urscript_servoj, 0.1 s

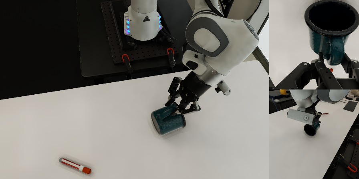R joints 22 12 -13 -139 -51 138 131, 474 -13 125, 9 -54 -84, 99 17 -1, 37. Camera 836 -219 816, -55 12 -82, 21 98 0
servoj([0.3897, 0.2143, -0.2228, -2.4259, -0.8888, 2.4042, 2.2823])
rq_move(147)

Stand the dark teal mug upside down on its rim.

servoj([0.2735, 0.1510, -0.2178, -2.4812, -0.6302, 2.5634, 1.9871])
rq_move(146)
